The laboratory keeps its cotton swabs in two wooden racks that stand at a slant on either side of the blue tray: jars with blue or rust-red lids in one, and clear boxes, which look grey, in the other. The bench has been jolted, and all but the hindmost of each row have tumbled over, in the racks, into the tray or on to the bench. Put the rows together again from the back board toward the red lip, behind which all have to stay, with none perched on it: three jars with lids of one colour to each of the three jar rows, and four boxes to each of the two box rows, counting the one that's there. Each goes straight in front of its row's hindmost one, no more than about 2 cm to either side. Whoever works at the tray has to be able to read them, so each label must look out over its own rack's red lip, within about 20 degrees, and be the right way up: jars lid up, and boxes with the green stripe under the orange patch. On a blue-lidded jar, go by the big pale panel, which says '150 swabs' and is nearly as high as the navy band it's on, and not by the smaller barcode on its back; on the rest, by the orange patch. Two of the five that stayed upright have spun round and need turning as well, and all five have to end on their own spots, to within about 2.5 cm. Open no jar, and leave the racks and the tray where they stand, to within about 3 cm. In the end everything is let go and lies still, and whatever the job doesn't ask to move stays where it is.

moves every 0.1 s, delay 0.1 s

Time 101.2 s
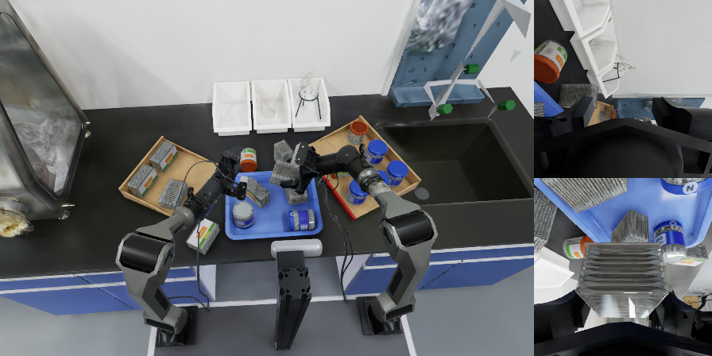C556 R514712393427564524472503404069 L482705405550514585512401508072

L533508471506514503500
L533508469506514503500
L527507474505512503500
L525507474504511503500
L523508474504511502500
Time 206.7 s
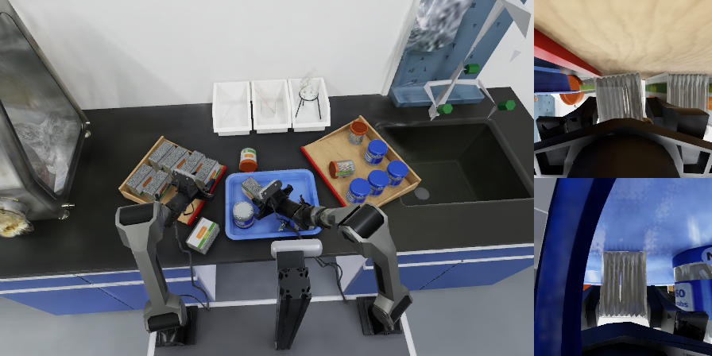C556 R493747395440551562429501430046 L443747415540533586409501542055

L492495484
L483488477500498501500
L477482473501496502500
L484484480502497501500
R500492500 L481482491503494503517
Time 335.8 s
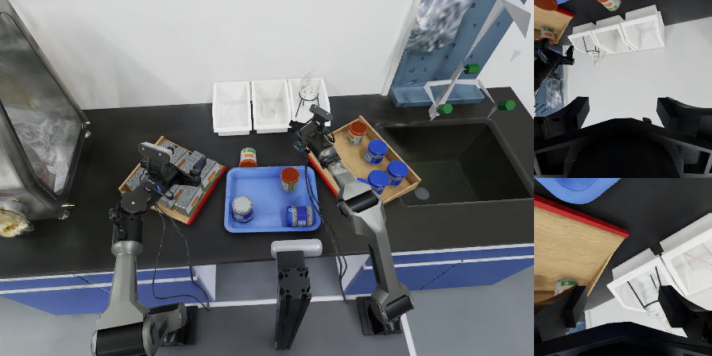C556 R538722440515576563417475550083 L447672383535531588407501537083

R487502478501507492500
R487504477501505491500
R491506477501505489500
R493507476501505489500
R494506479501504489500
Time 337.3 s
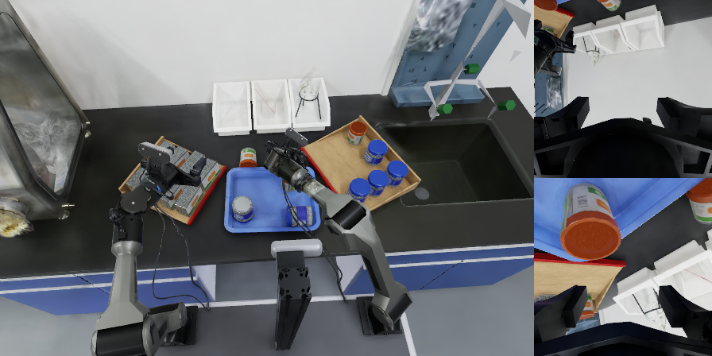C556 R520725421523574563421477557083 L447672383535531588407501537083

R515502497500501488500
R515502498500501489500
R515502498500501489500
R514502498500501489500
R512501499500501490500
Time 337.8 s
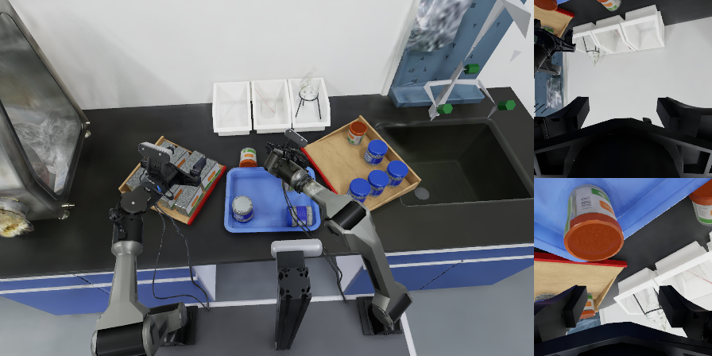C556 R522726421526573563420479556083 L447672383535531588407501537083

R508500500500501493500
R505501500500500495500
R502503501
R501503501
R500503500
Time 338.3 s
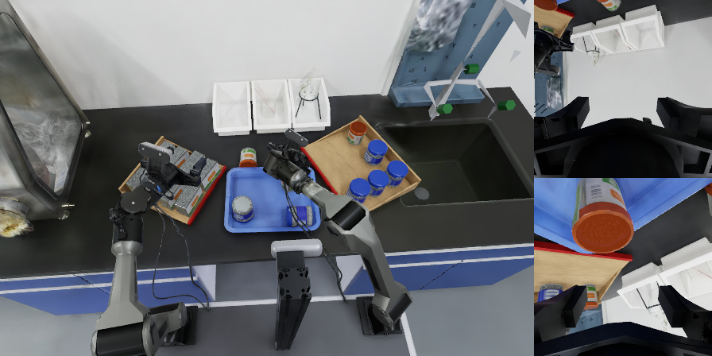C556 R524725421530571564419483557083 L447672383535531588407501537083

R500502500
hold
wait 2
R496508492498499498500
R491517484496498496500
R488524476495498494500
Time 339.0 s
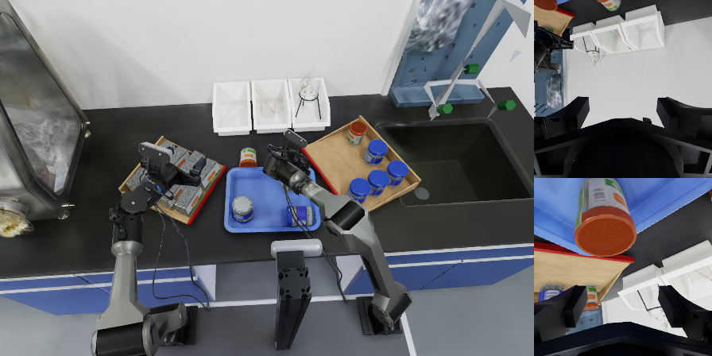C556 R523728419532571563418487556083 L447672383535531588407501537083

R484527472495497493500
R489520479497499495500
R492518481498500496500
R495518481498500495500
R496517482498500495500
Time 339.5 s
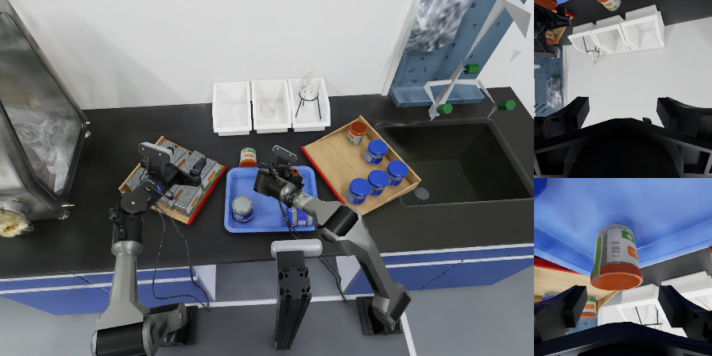C556 R518737409534572561414496552083 L447672383535531588407501537083

R496515484498500495500
R499510490499501497500
R503505495499503498500
R509509503500503499500
R513514509500503499500
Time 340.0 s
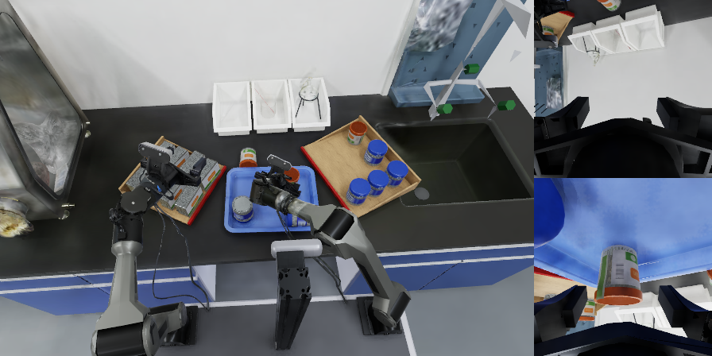C556 R516740406535571561413500549083 L447672383535531588407501537083

R515518514500503500500
R516520516
R515519515
R513516513
R510512510
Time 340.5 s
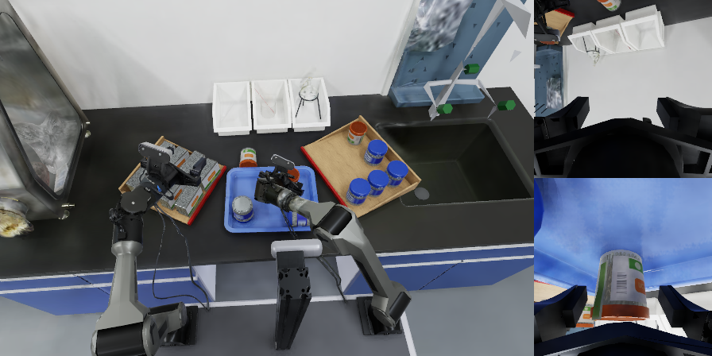C556 R520747411536571561413501550083 L447672383535531588407501537083

R509509508
R507505505
R506502503
R505500502
R505500502
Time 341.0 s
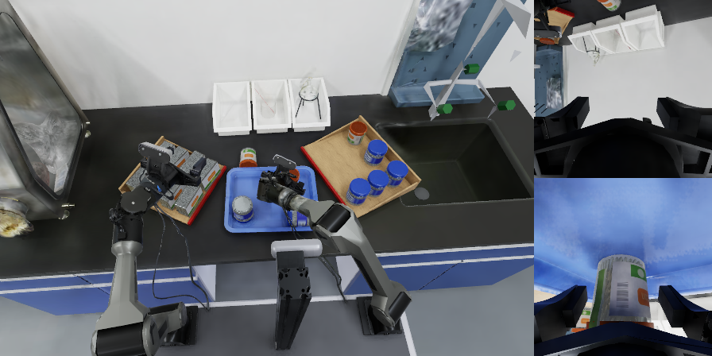C556 R521750413536571561413501550083 L447672383535531588407501537083

R505500501
R505500501
R504501501500502500466
R503501501500502500466
R502500500500501500480
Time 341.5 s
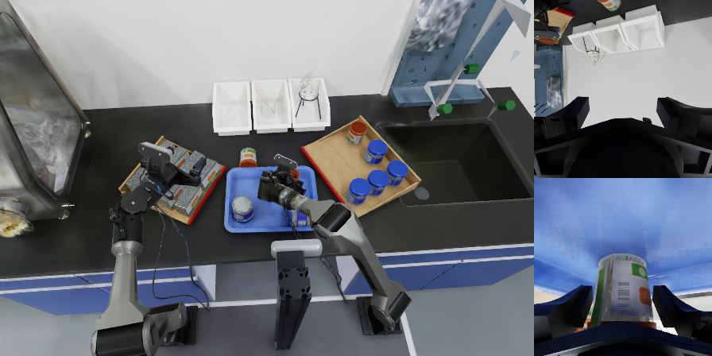C556 R522750413536571560414501551065 L447672383535531588407501537083

R501500500500501500490
R501500500500501500490
R501500500500501500490
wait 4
R501491499
R501483499
R502472505500499501490
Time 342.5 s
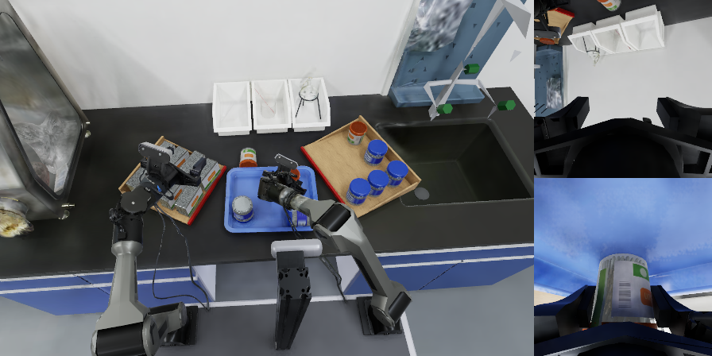C556 R523750413538571559415501553060 L447672383535531588407501537083

R502461511501497503490
R507454524501494505490
R512454533502492506490
R517463537501490505490
R518472538502489505490
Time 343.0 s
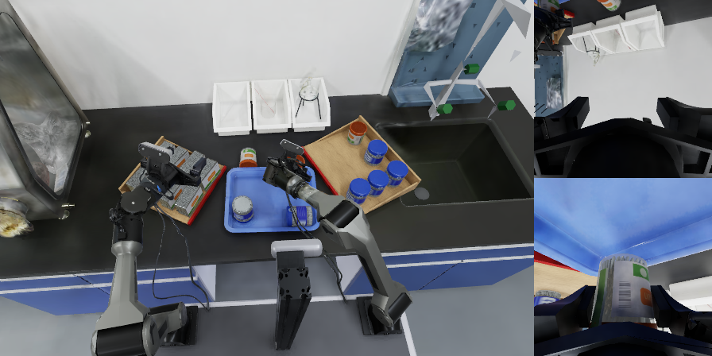C556 R528737422533573559414499550060 L447672383535531588407501537083

R515478537502488505490
R514480536504487504490
R515482536504486503490
R515485535505487503490
R517484535506487503490
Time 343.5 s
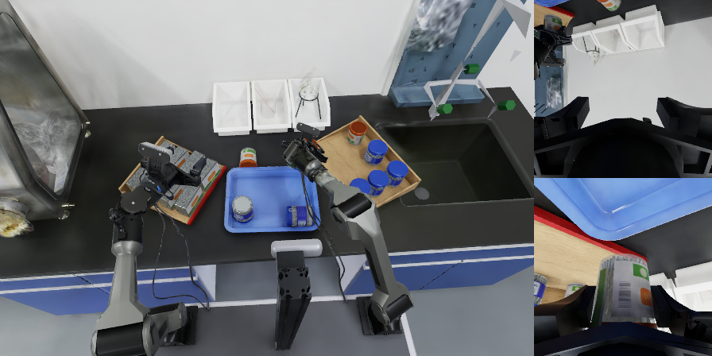C556 R539734434527575560410498543060 L447672383535531588407501537083

R518483535507487503490
R517481534507487502490
R519481533508487501490
R520481532509488501490
R520481531509488502490
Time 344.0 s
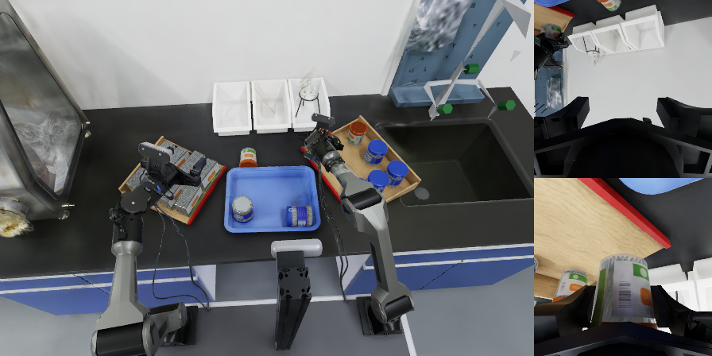C556 R554734446522575563406500533060 L447672383535531588407501537083

R519485528509489501490
R516487525509489501490
R511487522509490501490
R506486519508491502490
R501487516508492503490
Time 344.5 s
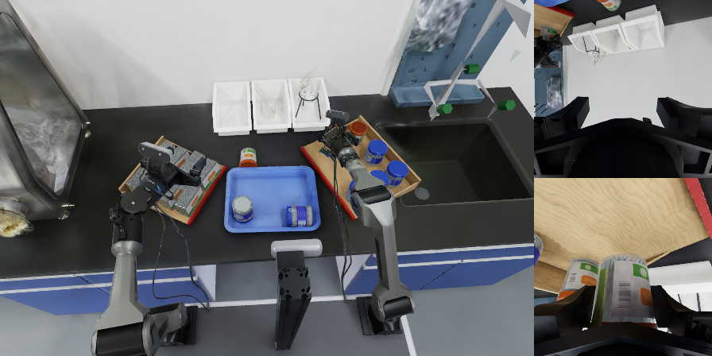C556 R566737452520574564404503527060 L447672383535531588407501537083

R497487515508493503490
R494484515509493504490
R493485514509494504490
R492484514509494504490
R492485513509494504490
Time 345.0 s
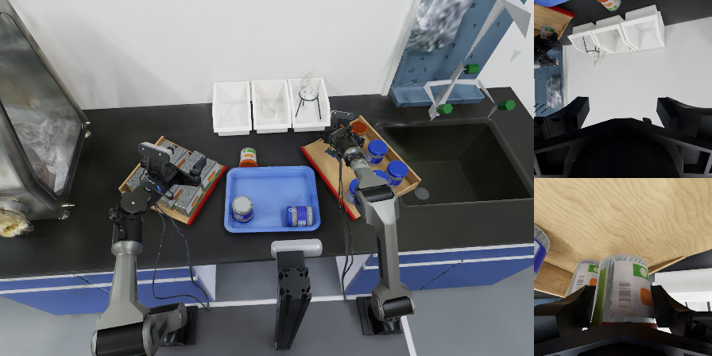C556 R571740453520575563403505524060 L447672383535531588407501537083

R493485513508494504490
R492484513508494504490
R490482513509494504490
R487479513510495504490
R485478514510495505490
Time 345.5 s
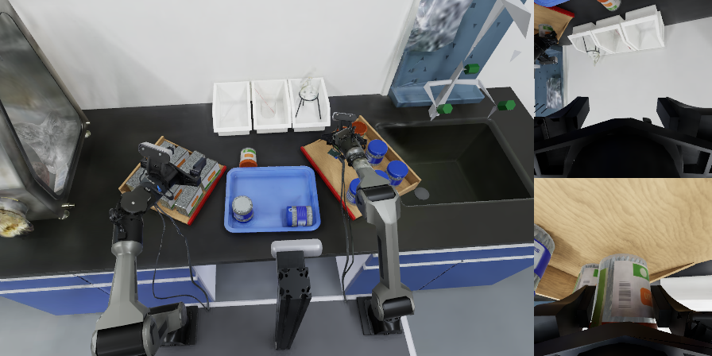C556 R574742453520576562403507522060 L447672383535531588407501537083

R485478513510495505490
R485478513510495505490
R487479512509496504490
R490482509507497503490
R493486506505498502490
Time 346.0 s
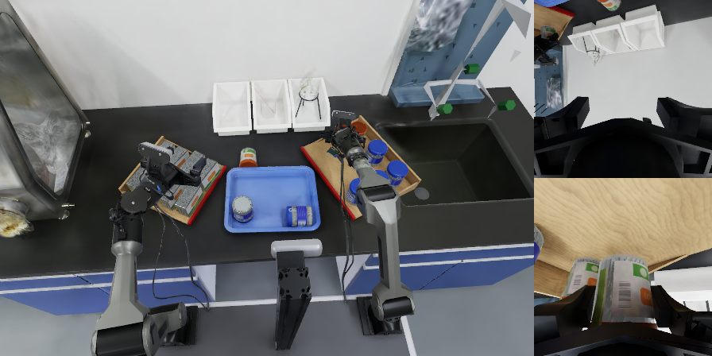C556 R571739456515573566402502520060 L447672383535531588407501537083

R495490504504498501490
R496494503
R498497501
hold
R499502499
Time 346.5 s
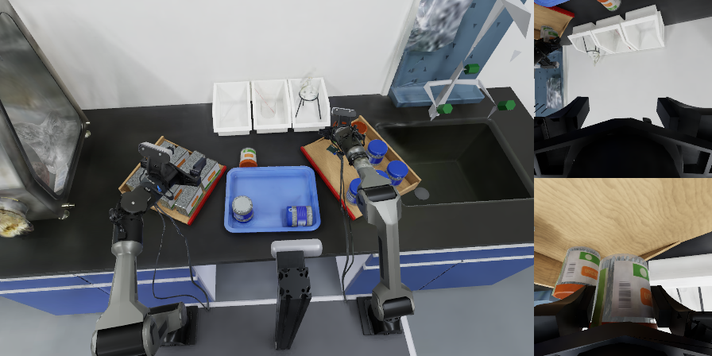C556 R570736457514571569402500519060 L447672383535531588407501537083

R500502499
hold
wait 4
R502508501 L505504508496501499500
R504517502 L509509516492501498500
R505523502 L513518525486501497500
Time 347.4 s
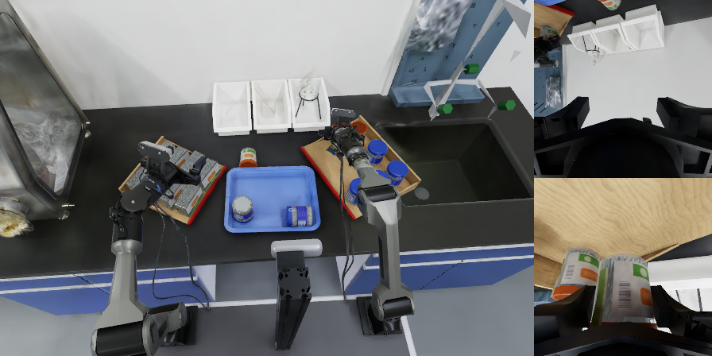C556 R569738457513571570402501518060 L448672385536533588407503537083

R506527503 L517527528483501497500
R506523502 L513522520487501499500
R508519501 L513525517487500500500
R509516501 L514527517487499500500
R509514502 L514526516487499500500
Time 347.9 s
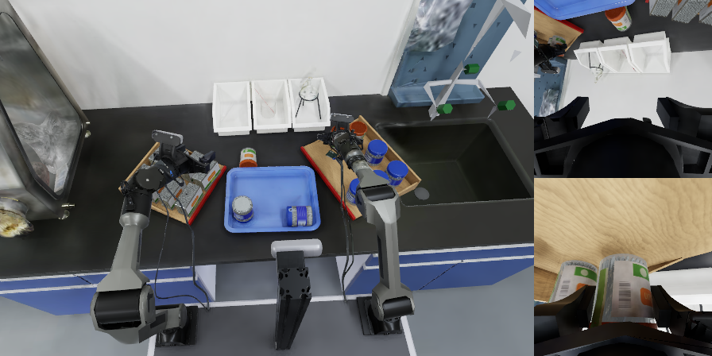C556 R570744457513570570401501517060 L453683395538549578408516535083

R508515501 L513530516487498501500
R507515500 L514531516487497502500
R507514500 L514530516488497502500
R507511500 L514529517489496503500
R506509500 L515528518490496504500
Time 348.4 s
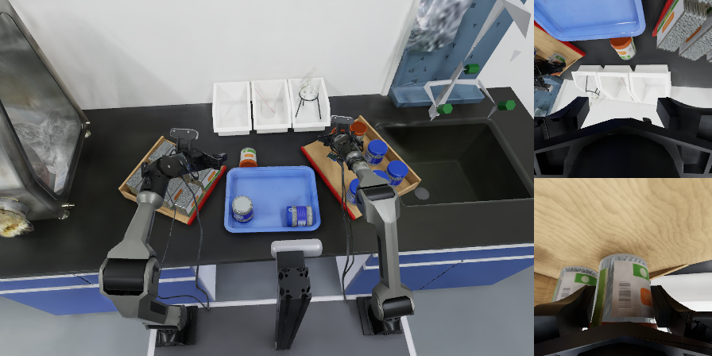C556 R571746458513570570401501517060 L458697401537564568407524528083

R506508500 L516527519490495504500
R506508499 L516525521492494505500
R506507499 L517523522494494506500
R506507500 L517521523496494506500
R505506500499502500521 L518519523498494506500
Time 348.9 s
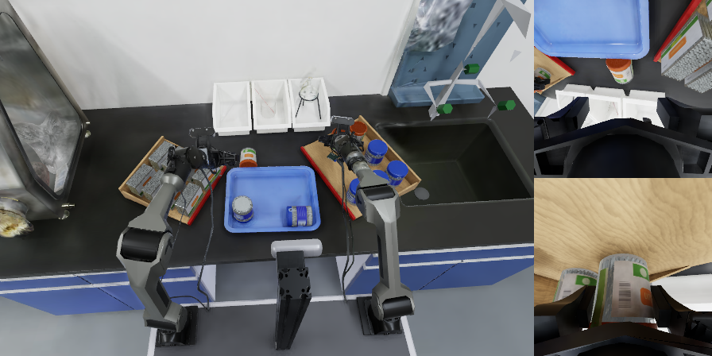C556 R571747458513570570402501517060 L466713410530577557405525515083

R503504500499501500521 L519517523499493506500
R501501500499501500513 L519514523500493507500
L519514522502494507500
L518513522503494507500
L516509520504495506500
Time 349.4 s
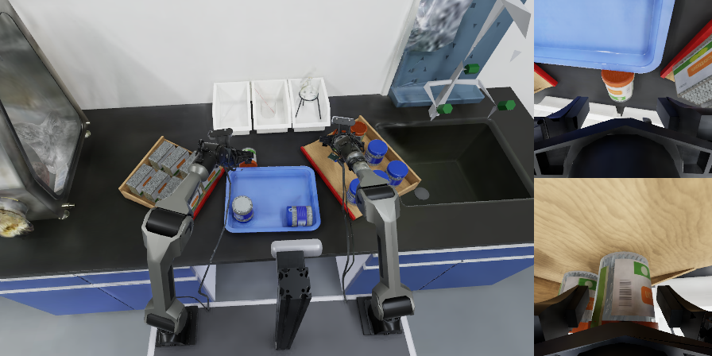C556 R572748458514571570402501519079 L475730420518584551402521501083

R500501499 L515508519505496506500
L515507518506496507500
R498495493 L510496513507498506500
R496489486 L504484508508500505500
R495479477 L499474506508502504500
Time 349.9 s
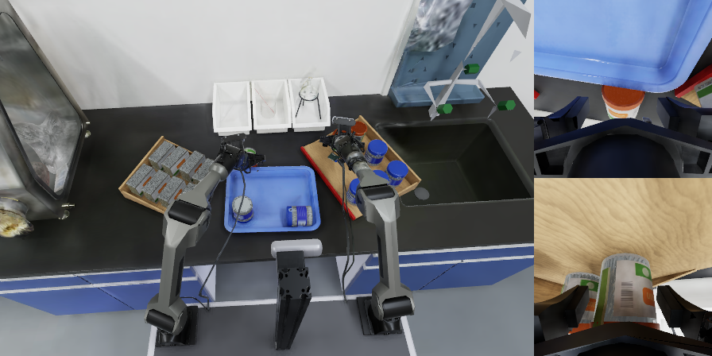C556 R573748456514572568402501520079 L481742425511587549402517493083

R493470472500498500500 L497470506509503503500
R493475480 L497471505509503504500
R494475480500496501505 L497473504508503504500
R496476475499496501505 L498475504507503503500
R498475471498495502500 L499481503505502502500
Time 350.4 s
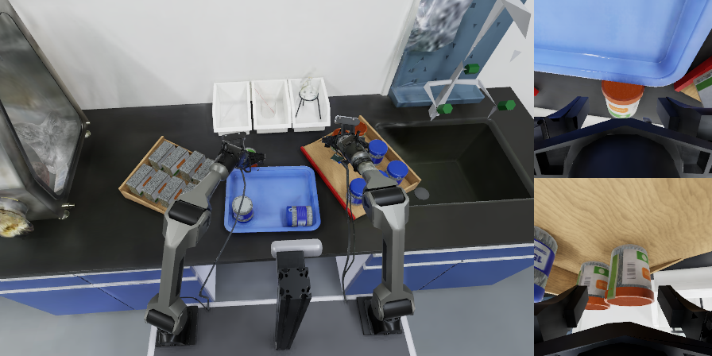C556 R572737446513573568402501518083 L480738426510585553401515495083

R500474469498494502500 L500489502503501501500
R501476467497493502500 L501496501
R502479464496492502500 L501498501
R501489475496494502500
R499491474497493503500
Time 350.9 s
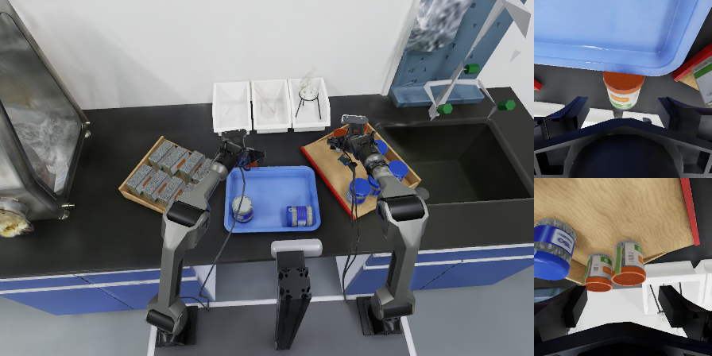C556 R573724435505574567400499509083 L480735426509584554401514496083

R496491470497492504500
R495488465497490504500
R496493476498493503500
R494491478500492504500
R492490475501491505500
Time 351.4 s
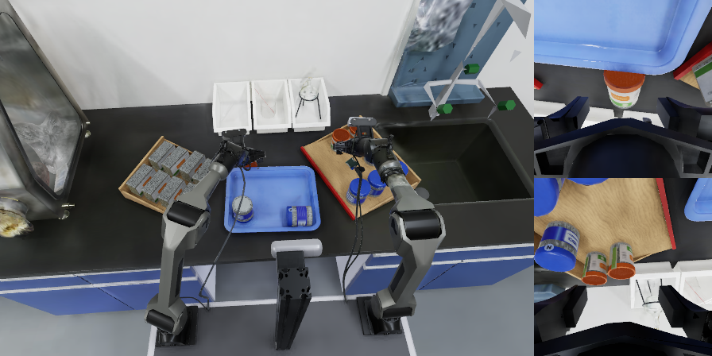C556 R572715424495575566400495498083 L480735426509583554401514496083

R490486470502489505500
R491492480501493504500
R490490483502493504500
R489488482504492506500
R488483479505490506500
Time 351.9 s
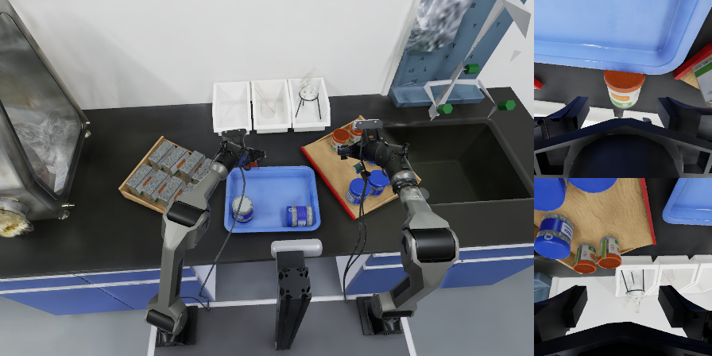C556 R570703412482569570402493483083 L480735426509583555401514496083

R486479480508489506500
R486478481509490506500
R487481484508491505500
R487481485508491505500
R486481485509491505500
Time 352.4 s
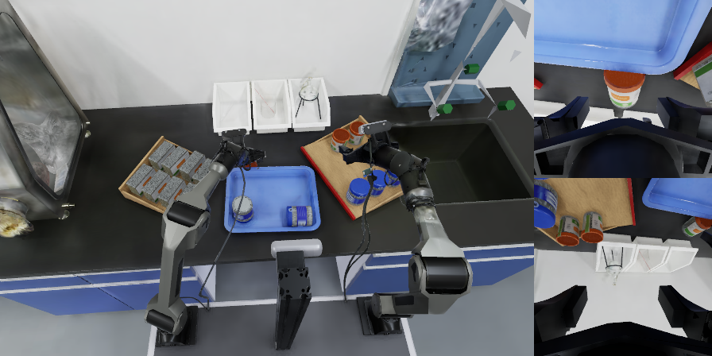C556 R566689404470557577406495467083 L480735426509583555401514496083

R487485487508492506500
R487489488507493506500
R489494490506494506500
R490498492504495507500
R491501495503495507500
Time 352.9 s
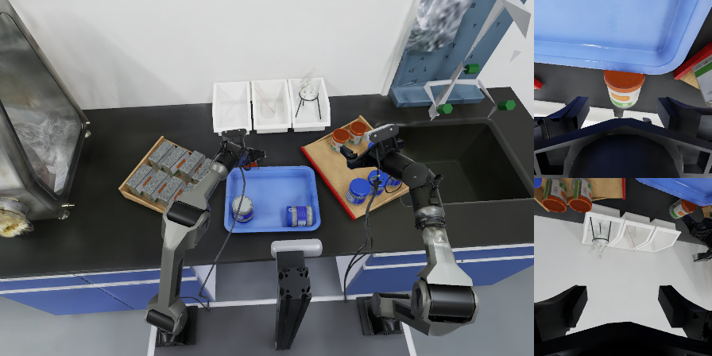C556 R563676395461542582410502456083 L480735426509583555401514496083

R492507501499497507500
R493510502498497507500
R493512503497497508500
R493512502498497508500
R493511503498497508500
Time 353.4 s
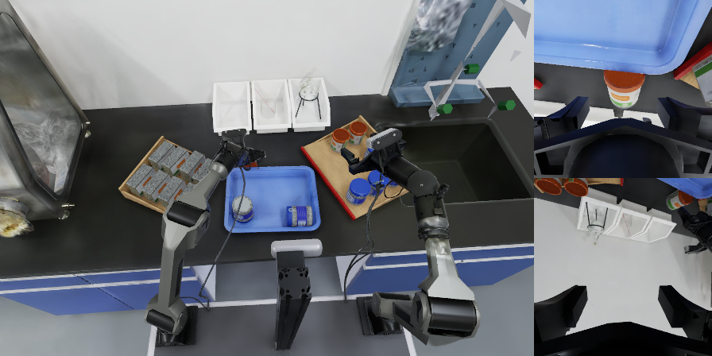C556 R562672390458535584412507453083 L480735426509583555401514496083

R494511503498498508500
R494510504497498508500
R494511505496498508500
R495513507495498508500
R495516509494498509500
